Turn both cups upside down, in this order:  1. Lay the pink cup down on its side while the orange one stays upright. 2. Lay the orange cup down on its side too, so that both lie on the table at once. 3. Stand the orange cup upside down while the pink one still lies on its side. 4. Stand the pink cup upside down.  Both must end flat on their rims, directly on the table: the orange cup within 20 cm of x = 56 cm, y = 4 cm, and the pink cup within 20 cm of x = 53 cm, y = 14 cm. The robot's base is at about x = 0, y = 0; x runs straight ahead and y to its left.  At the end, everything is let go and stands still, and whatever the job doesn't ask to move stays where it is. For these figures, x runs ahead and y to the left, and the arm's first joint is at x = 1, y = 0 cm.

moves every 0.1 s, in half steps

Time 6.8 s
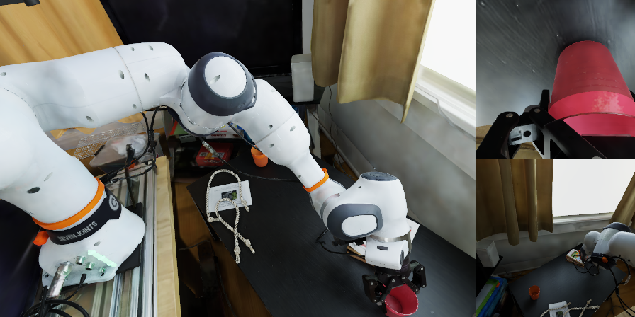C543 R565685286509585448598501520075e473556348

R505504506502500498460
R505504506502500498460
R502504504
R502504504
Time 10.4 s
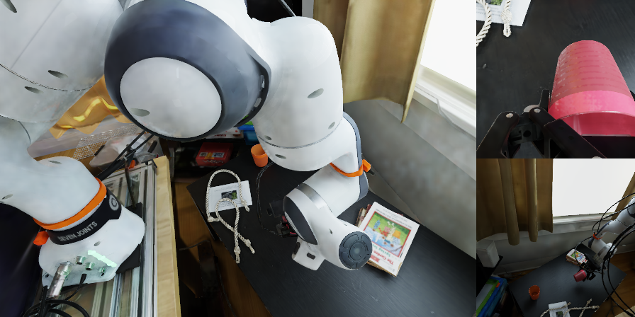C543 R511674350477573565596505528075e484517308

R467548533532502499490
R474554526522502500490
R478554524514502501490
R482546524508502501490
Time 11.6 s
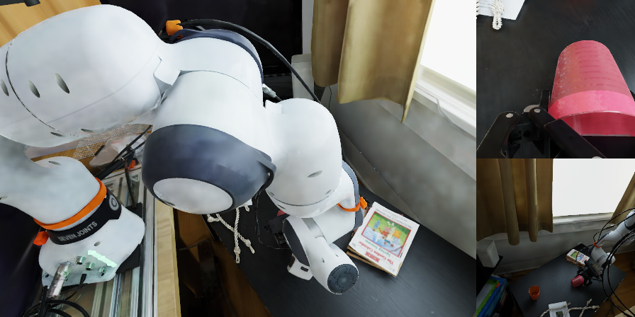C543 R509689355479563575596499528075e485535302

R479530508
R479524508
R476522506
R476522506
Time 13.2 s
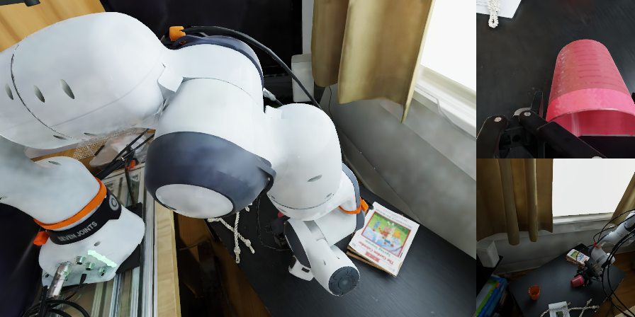C543 R510689355480562576596498527088e485535302

R494374474498490504500
R481358514496482504500
R467356551495476507500
R449382595493474509500
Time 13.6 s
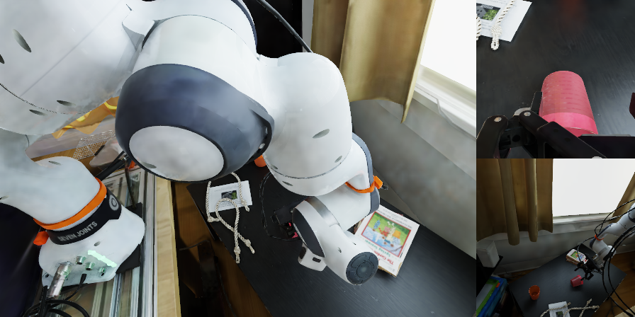C543 R514672358477561576594495533088e485523304

R437412626491474509500
R432442639491476509500
R434464639489480507500
R442478632488482505500
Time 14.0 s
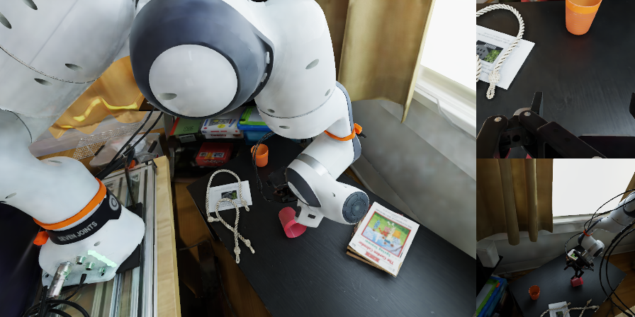C543 R510663379468561573590496543088e484515315

R448486629490486505500
R455492627490486503500
R462498630490488503500
R466510632490488503500
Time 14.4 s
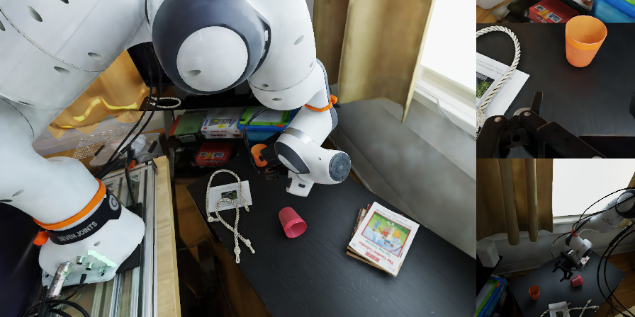C543 R504660403461561569586498551088e483515328

R466522636492488503500
R466538630492488503500
R465550622492486501500
R469558595492488501500
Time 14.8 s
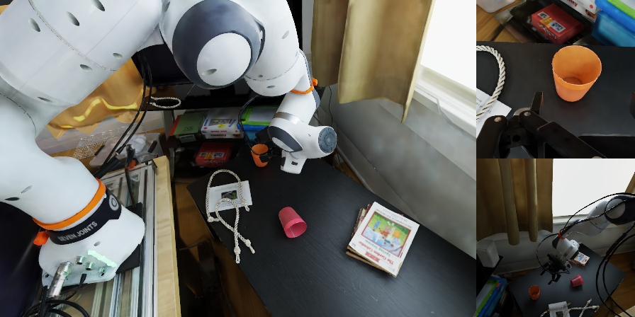C543 R499662424456562565582498557088e480520340

R472564571492488501500
R481552538492492503500
R489538513494496503500
R494526499494498503500
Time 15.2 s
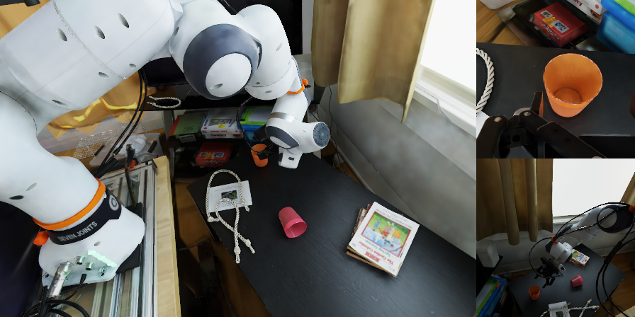C543 R497667432454563563580498560088e479527346

R495516492494500503500
R491512491494498503500
R489510491494498505500
R487510489494498505500
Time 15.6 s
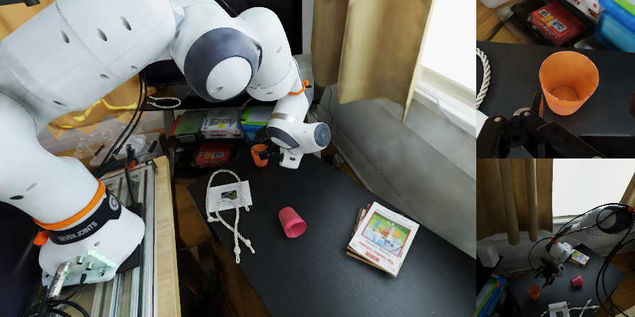C543 R498667432455563563580497560088e479528346

R485510489494498505500
R483510490494498505500
R483510490494498505500
R483510490494498505500
R483510490494498505500
R483510490494498505500
R485508489494498505500
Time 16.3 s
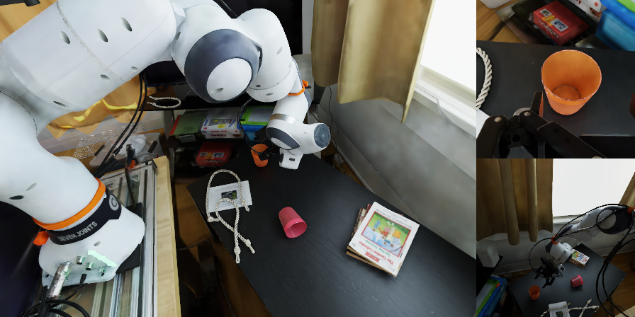C543 R498668432454563563580499560088e479529346

R489506491
R491502495
R494500497
R494498499
R494498499
R494498499
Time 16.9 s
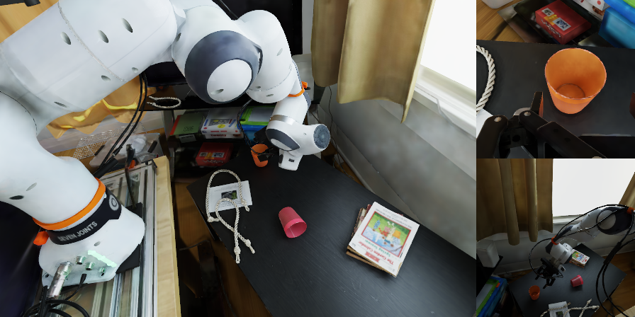C543 R497669431453563562580500560088e479529346

R496498498
R496498498
hold
hold
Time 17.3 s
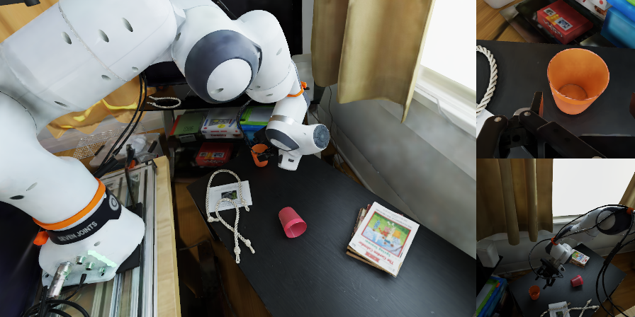C543 R496669431453563561580501561088e479529347

R502496498
R502496498
R502496498
R502494500
R502494500
R487516515
R475538530
R469550537
R470562545
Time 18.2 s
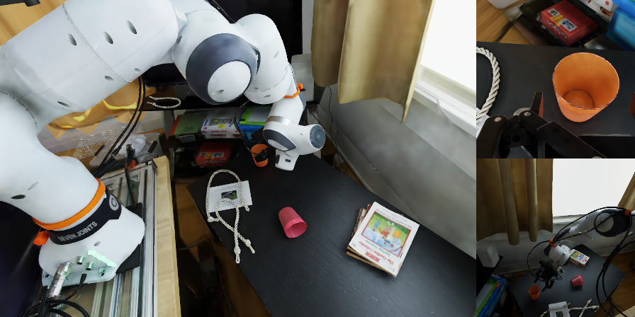C543 R492672433451563560578502562088e478532349

R475568551
R484560548502506496500
R490552545502506496500
R498538538502508496500
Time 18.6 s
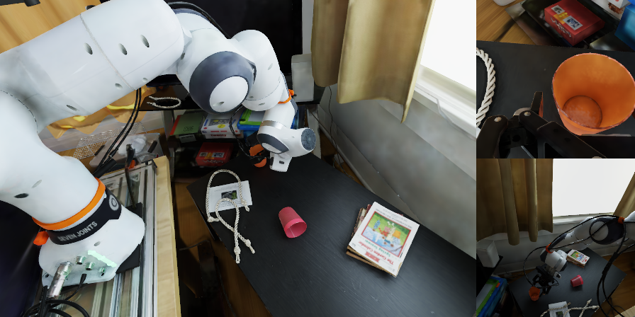C543 R487679438450564559577502564088e475538353

R503530534502508498500
R508520525504508498460
R510514521504508498460
R511512515504508498460
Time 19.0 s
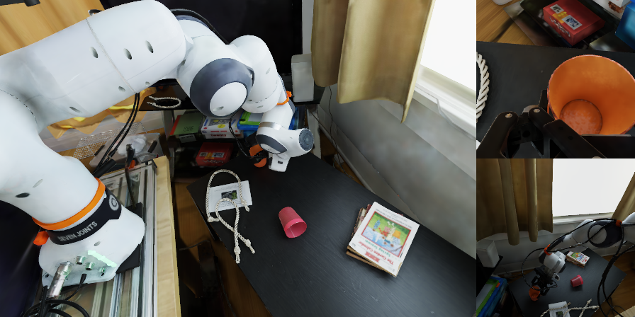C543 R486681440450564559577502563074e474541354

R509510513504508498460
R509510513504508498460
R509510513502508498460
R509510513502508498460
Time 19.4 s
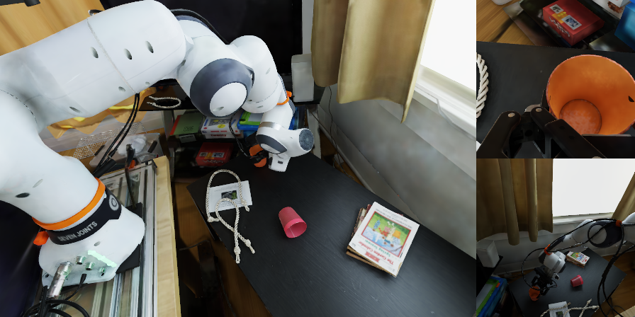C543 R486681440450564559577502563073e474541354

R509510513502508498490
R507510513504508498490
R507510513504508498490
R507510511504506498490
R510488503493506493490
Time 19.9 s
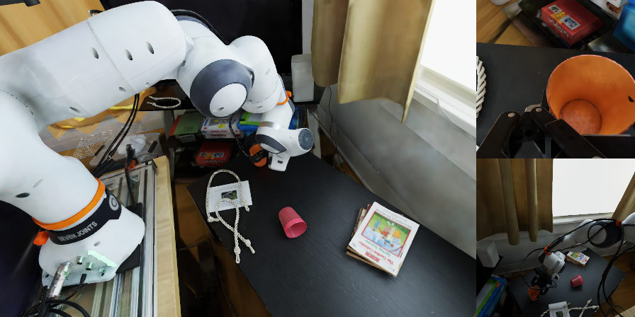C543 R487681441451564559578502563073e474540355

R512468499485506487490
R515456489472506478490
R508444477461502473490
R504444461453500470490
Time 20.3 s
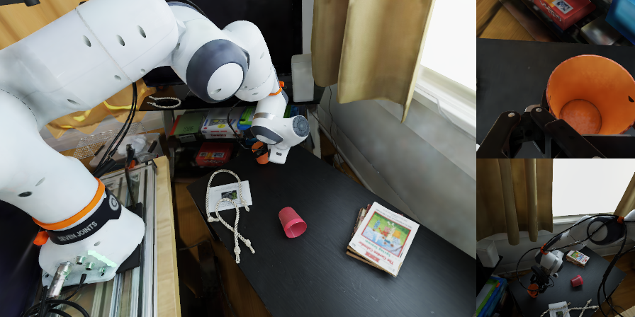C543 R490678442460575553580501560073e472533359

R505446447451498468490
R508454433449498467490
R511462425449498467490
R515470418449500467490
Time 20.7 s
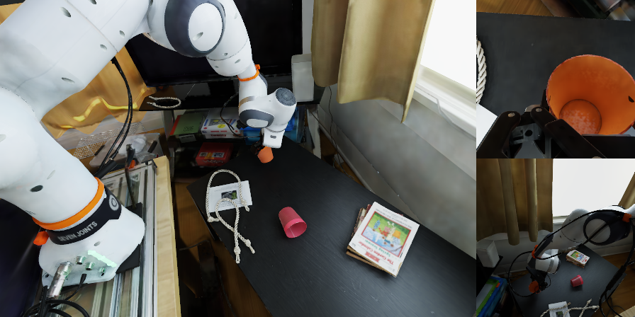C543 R493673437473591532580503560073e462521370

R516478416451500466490
R518486416453500466490
R519492418453498466490
R521500420453498466490
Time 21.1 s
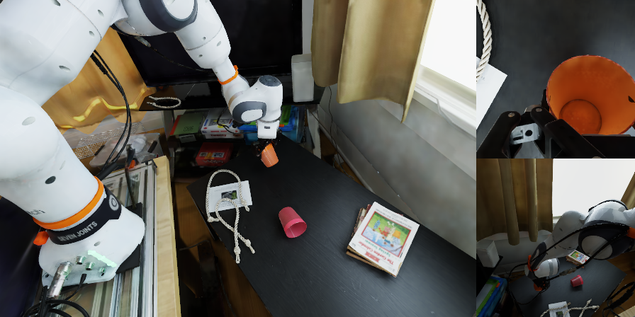C543 R497672427489599509580504559073e448516380

R523506422454498464490
R521516426454500464490
R521528426454498464490
R522542430454498464490
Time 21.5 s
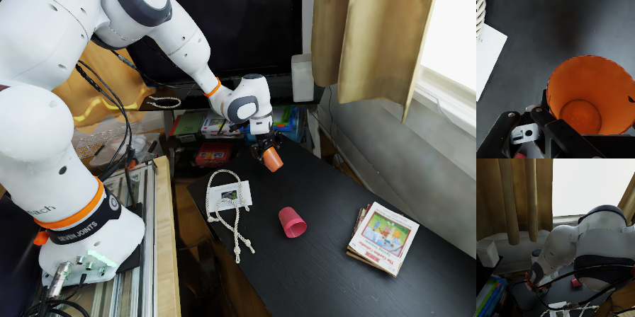C543 R500673418507599486581502558073e432520389

R524550434454498464490
R527556443454498464490
R530562453454498464490
R527564465463496471490
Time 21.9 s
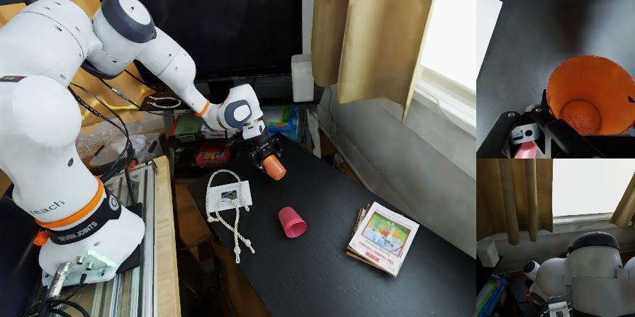C543 R501678411522592467582501557073e419531394

R526564474472496477490
R522552480481496486490
R520544482489498493490
R517538484494498499490e529532491
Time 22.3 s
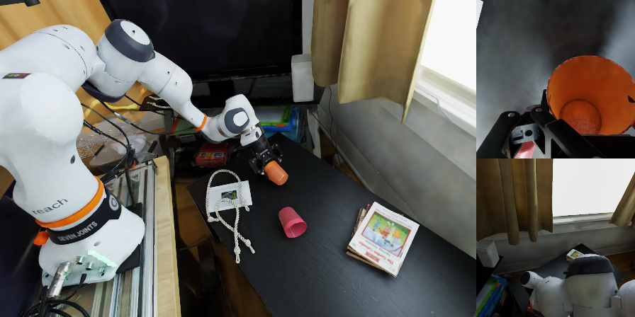C543 R503685409533585458581498559073e413545393

R513532487e537520491
R509530489
R503530490499502506490
R499532490499502508490
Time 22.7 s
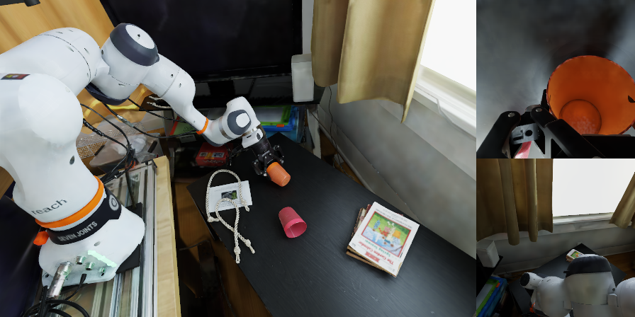C543 R505687409535583457581497559073e415547393

R495534490499502508490
R493534489499500508490
R495534488499500508490e539508492
R495530486499500508490e537504493
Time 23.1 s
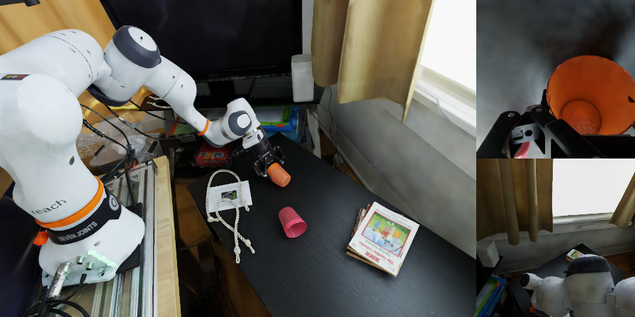C543 R506688409535583457580497560073e416548392

R493530487499502508490
R491530487501504510490
R489530487501504510490
R487530487501502510490
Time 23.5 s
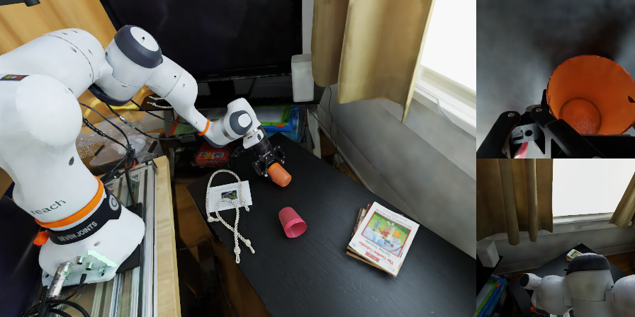C543 R506688409536583456580497560073e417548392

R487530487501502510490
R487530487501502510490
R487530487501502510490
R489524489501502510515
R491518489501502510515
R491510491501502510515
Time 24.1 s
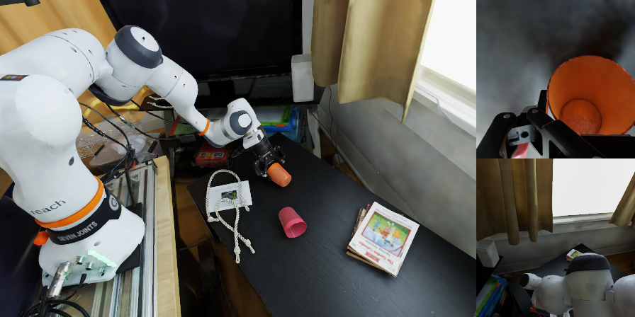C543 R506688409535583456580497559082e417548392

R493504493501502510510
R488480501501502510500
R482458506501502510500e521436506
R480444506512502523500e545398504
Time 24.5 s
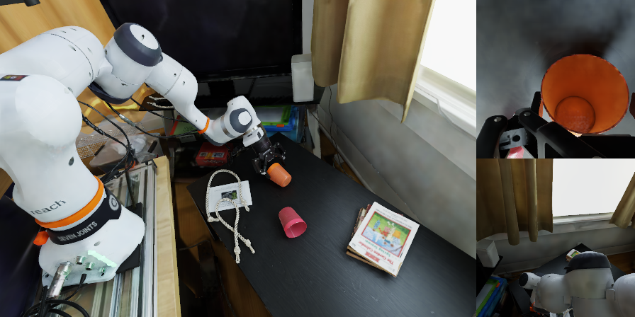C543 R507687411536583457580496560088e417547393

R476438498523502536500
R479440488532502545500
R480440482537500551500
R482444478541500552500
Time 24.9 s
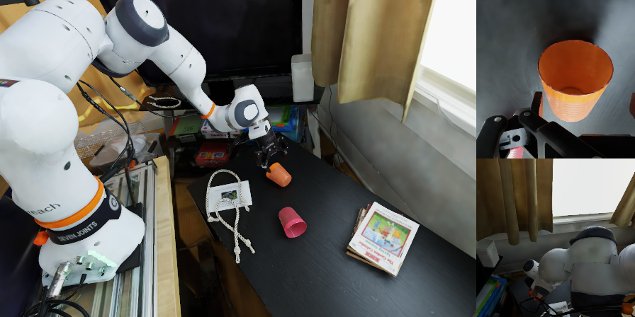C543 R508678412522592468581501558088e429530391

R480448478545500550500
R482454478547500548500
R484458475546498546500
R490462475548498542500
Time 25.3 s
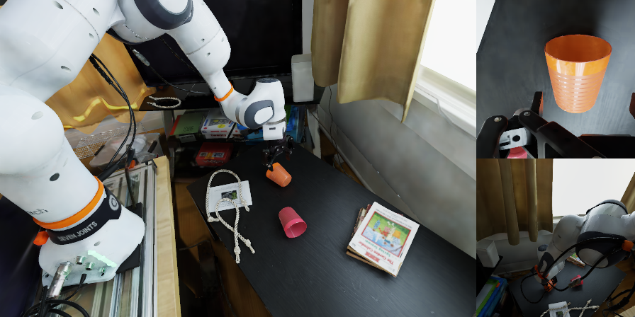C543 R509674408500599488582507557088e450517379

R494466474550498540500
R498470474549498536500
R502474476549498534500
R504478476551498533500
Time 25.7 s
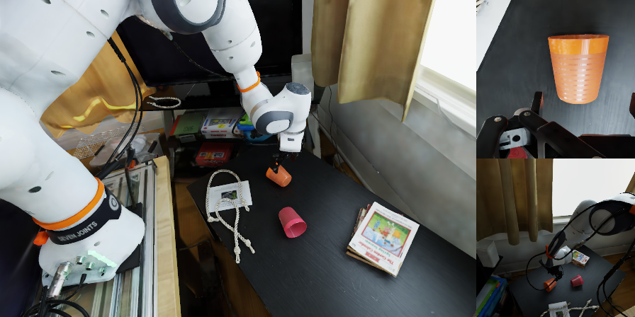C543 R512671404482598511581508558088e468513361

R502482478551498533500
R503486484553500533500
R507494487553500531500
R510502495555500529500
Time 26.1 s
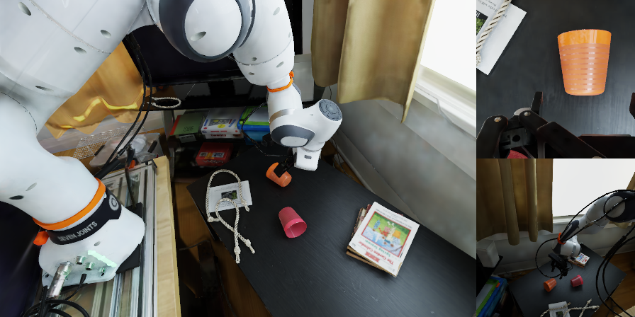C543 R513669398467589532580509559088e479515341

R514508501557502527500
R513512509557502525500
R515512513557502525500
R514512519552502519500
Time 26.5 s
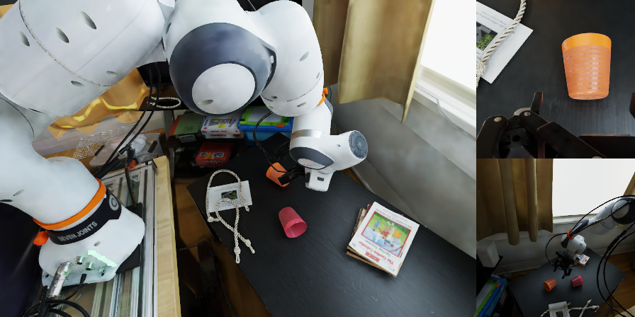C543 R514670395455574550579507561088e484524327

R514510523548502516500
R513506527535504509500
R513502527524504504500
R511498527518502500500
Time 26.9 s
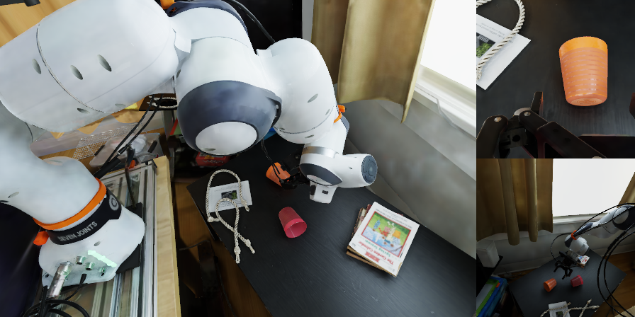C543 R514672395451564559579504561088e485533321

R510492523514502499500
R508490519512502499500
R507492515510502499500
R505492512510502499500
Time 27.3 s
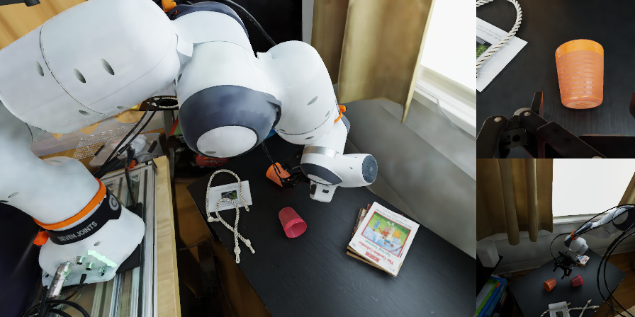C543 R515672396451563560579503561088e485534321

R505494512510502499500
R503494512510502499500
R503494512510502499500
R503494512510502499500
R503494512510502499500
R503494512510502499500
R503494510510502499500
R505496506506502499500
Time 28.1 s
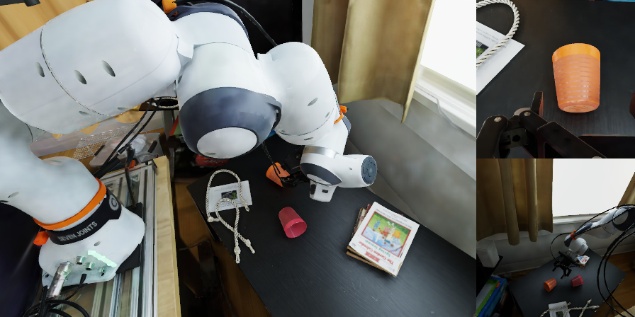C543 R515671398452562562580501561088e485534321

R504496502
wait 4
R491522515
R481548530502498502500
R477556534
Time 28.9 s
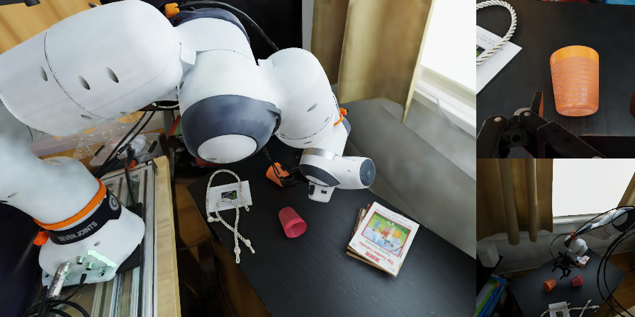C543 R514673400452560564580500560088e485537321

R472572541
R472580545
R476574544
R482568540
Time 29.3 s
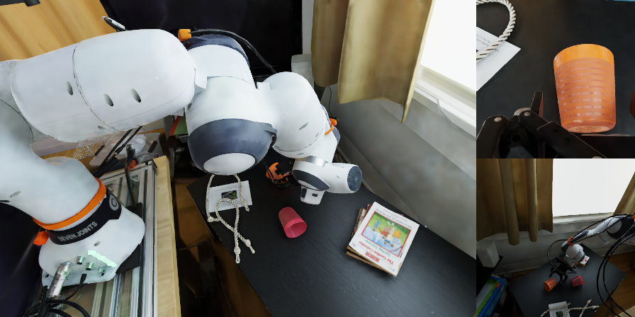C543 R509681405450558564579501561088e484545324

R491556533497500494500
R496544526495502494500e486530539
R500534520495502494500e487520537
R501530514495500494500
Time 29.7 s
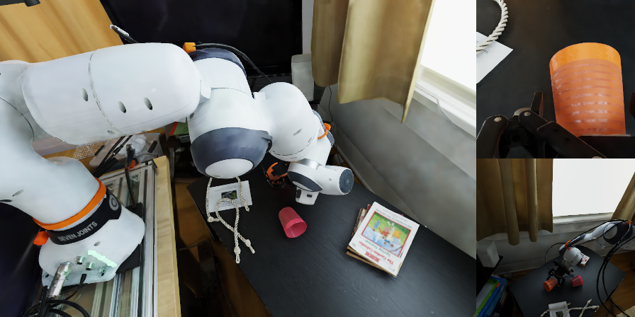C543 R506687410451557565580501560088e482551328

R503526506493498495460
R504520500493498495460
R504518496493498495460
R503516494493498495460
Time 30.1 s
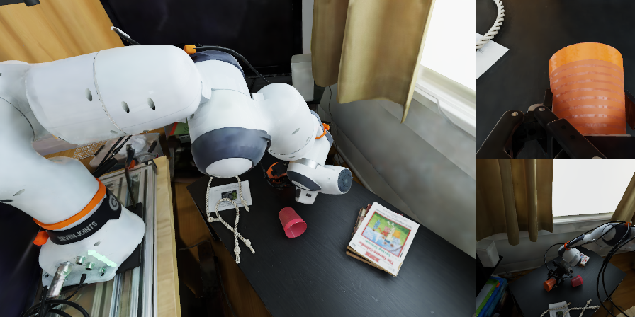C543 R506688411451558565580500560068e481552330

R503516494493498495460
R501516494493498495460
R501516494494498497460
R501516494494498497490
R501516494494498497490
R501516494494498497490
R501516494494498497490
R505494487483500494490
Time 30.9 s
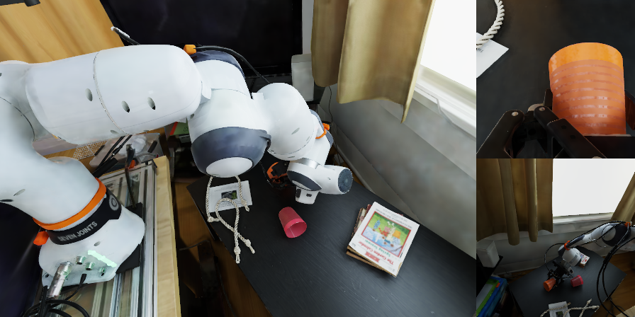C543 R506688411451558565580500560068e481552330

R508474483475502490490
R514460473459504486490
R515448462448506483490
R514438451442506483490
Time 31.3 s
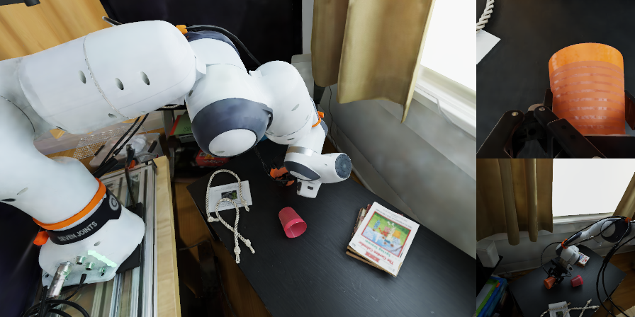C543 R511686410458570557582502558068e482543335

R511432441440506483490
R511432429438506484490e471352581
R515436420440508481490e462366584
R518442416440508479490
